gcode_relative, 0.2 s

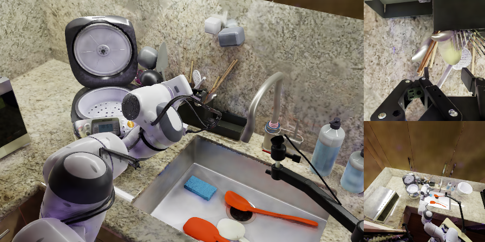R 787 -443 351, 49 -80 -34, 86 52 2, 55. Camera -112 13 1004, 72 -32 -62, -41 -91 0

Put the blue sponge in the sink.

G91 G1 X0.8 Y-0.7 Z-0.7 A0.0 B0.0 C0.0 S55.0
